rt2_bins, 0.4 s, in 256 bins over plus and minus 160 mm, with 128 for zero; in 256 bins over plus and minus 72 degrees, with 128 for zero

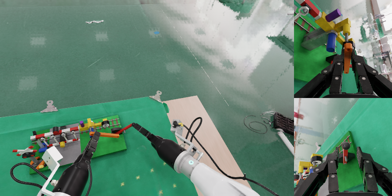R 570 -162 103, 82 38 -43, -16 -56 -81, 34. L 554 7 135, 88 -37 -31, 6 -54 84, 13. Camera 231 -48 742, 59 -23 -77, -24 -97 9

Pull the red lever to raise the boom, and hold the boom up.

0 140 134 121 128 128 128 166 128 128 128 128 128 128 255
